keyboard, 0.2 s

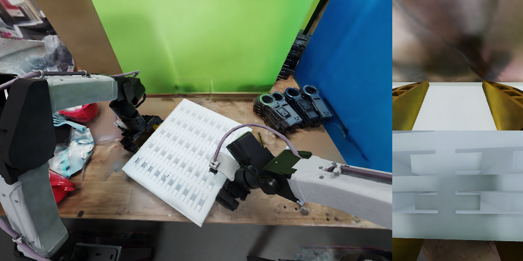R 94 543 161, -30 94 17, 53 2 85, 93. L -171 549 309, 30 94 -19, 52 0 85, 93. Camera 565, -1 84 55, 100 1 0

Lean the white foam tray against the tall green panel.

R> d10 w19 q6 L> a2 s10 k1 q6
